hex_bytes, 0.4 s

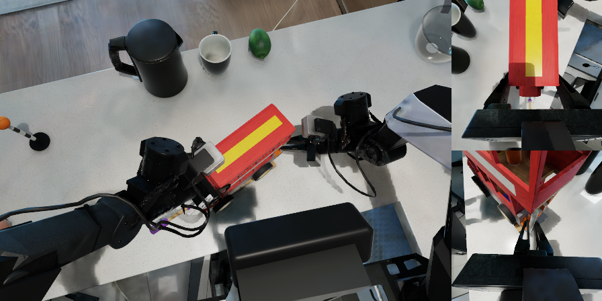R 147 714 210, -85 52 7, 11 5 99, 8. L -22 610 124, 54 73 41, 62 -2 -78, 76. Camera 816, 0 96 27, 100 0 0

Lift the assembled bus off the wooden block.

91C8BD8656DE8058ABFFF8935D078B7227E18E8A73
